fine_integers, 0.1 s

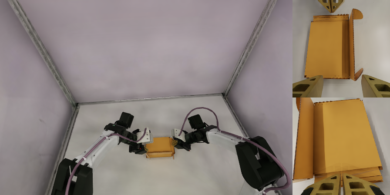R 340 -92 72, 10 73 -68, 99 -13 0, 0. L 315 65 135, 2 -65 -76, -100 2 -4, 41. Camera -41 63 884, 68 -2 -73, -7 -100 -3
33974,-9179,7212,-18659,-16360,-8159,0,31545,6472,13524,17826,-18535,7040,4077

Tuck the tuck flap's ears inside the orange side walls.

33086,-9355,6794,-18531,-16341,-7793,0,31127,6171,11421,19004,-19237,5223,3956
